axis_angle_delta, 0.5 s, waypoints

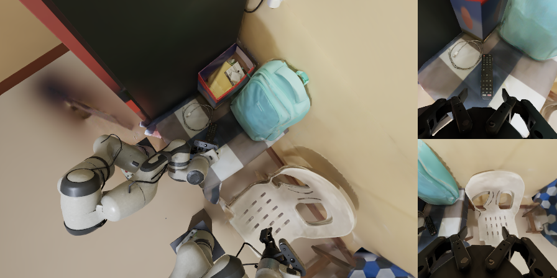R 348 -367 406, 50 0 -86, -1 -100 -1, 88. L 336 124 121, 35 28 -89, 62 -79 0, 88. Camera 293 29 1317, 7 11 -99, 81 -58 0

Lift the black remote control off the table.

left position: 1.5 0.9 -6.8; rotation: 0.43 -0.78 0.46 0.6
